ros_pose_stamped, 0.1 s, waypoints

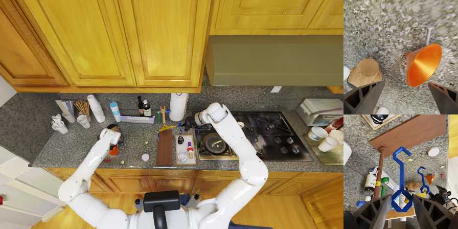R 529 -129 324, 33 62 -72, -87 50 3, 27. L 553 390 118, 37 29 -88, -90 34 -26, 59. Camera -87 -37 1111, 67 -4 -74, -6 -100 -1
right_pose: {position: {x: 0.5287, y: -0.1286, z: 0.3241}, orientation: {x: -0.458, y: 0.805, z: 0.201, w: 0.319}}
right_gripper: {position: 0.0274}
left_pose: {position: {x: 0.5531, y: 0.3905, z: 0.1176}, orientation: {x: -0.576, y: 0.780, z: 0.010, w: 0.243}}
left_gripper: {position: 0.0587}

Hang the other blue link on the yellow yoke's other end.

right_pose: {position: {x: 0.5346, y: -0.1243, z: 0.3254}, orientation: {x: -0.543, y: 0.761, z: 0.174, w: 0.309}}
right_gripper: {position: 0.0000}
left_pose: {position: {x: 0.5534, y: 0.3905, z: 0.1180}, orientation: {x: -0.576, y: 0.781, z: 0.009, w: 0.243}}
left_gripper: {position: 0.0600}
